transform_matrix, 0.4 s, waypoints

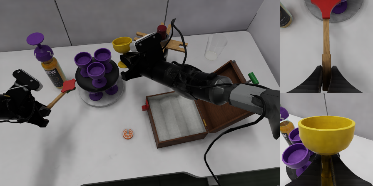R 425 -2 216, 69 63 -35, 62 -77 -17, 10. L 317 251 138, 34 -27 -90, -64 -76 -1, 11. Camera 17 1 694, 51 -5 -86, -10 -99 0
right matrix: 0.375 0.616 0.693 0.425 0.097 -0.769 0.632 -0.002 0.922 -0.170 -0.348 0.216; gripper: 0.010
left matrix: 0.686 -0.644 0.339 0.317 -0.585 -0.765 -0.271 0.251 0.434 -0.012 -0.901 0.138; gripper: 0.011

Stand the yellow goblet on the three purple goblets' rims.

right matrix: 0.125 0.822 0.556 0.436 0.046 -0.565 0.824 0.039 0.991 -0.078 -0.109 0.238; gripper: 0.000
left matrix: 0.687 -0.644 0.338 0.317 -0.584 -0.765 -0.271 0.250 0.433 -0.011 -0.901 0.138; gripper: 0.000
